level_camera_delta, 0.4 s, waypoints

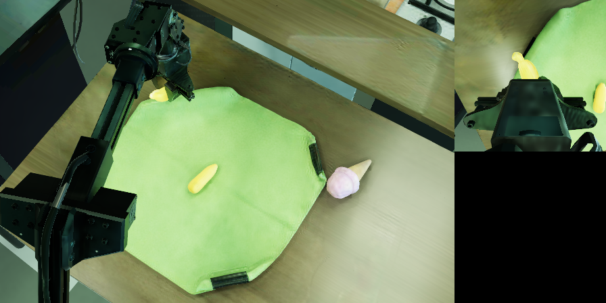R -81 692 424, 1 100 2, 70 1 -71, 19. Camera 756, 0 91 42, 100 0 0

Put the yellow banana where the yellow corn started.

R465508542501499501481
